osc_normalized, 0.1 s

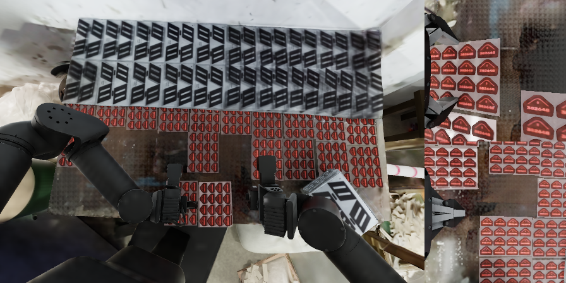R 278 -205 87, 13 5 -99, 40 -92 0, 0. L 117 21 -1, -17 -3 -98, 38 -92 -4, 96. Camera 275 -50 751, 15 7 -99, 39 -92 0

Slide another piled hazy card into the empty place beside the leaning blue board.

[0.000, 0.000, 0.000, 0.000, 0.000, 0.000, 1.00, -0.032, 0.095, 0.003, 0.000, 0.000, 0.000, -0.76]
